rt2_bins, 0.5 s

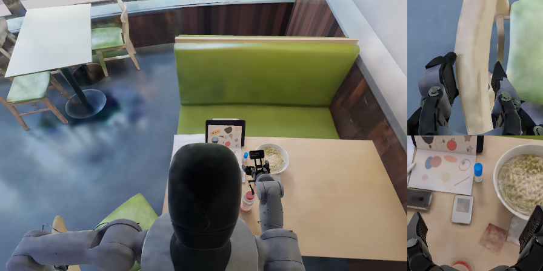R 458 -249 211, 81 11 -58, 14 -99 0, 121. L -23 703 -9, 39 40 -83, 69 -73 -3, 41. Camera -103 -23 1275, 57 4 -82, 5 -100 -1

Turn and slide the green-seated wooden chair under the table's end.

0 128 128 128 128 128 128 0 147 131 128 128 127 121 172
